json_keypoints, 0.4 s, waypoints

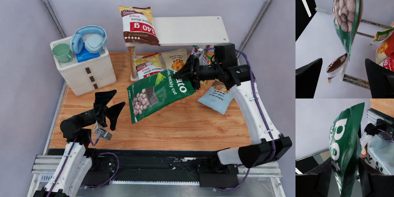R 234 -72 402, 13 95 -30, -19 -27 -94, 46. L 186 146 344, 24 -93 26, -6 -28 -96, 83. Camera -166 13 953, 51 2 -86, 2 -100 -2
{"right": {"points": [218.0, -185.5, 438.1, 240.1, -63.2, 433.4, 227.4, -81.1, 371.1]}, "left": {"points": [157.0, 257.8, 313.3, 183.2, 131.2, 295.2, 189.7, 160.1, 393.4]}}

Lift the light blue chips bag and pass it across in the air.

{"right": {"points": [197.4, -185.9, 482.0, 264.1, -82.2, 472.2, 249.4, -95.1, 416.1]}, "left": {"points": [181.3, 238.3, 265.8, 207.1, 110.3, 266.5, 246.5, 160.0, 347.4]}}
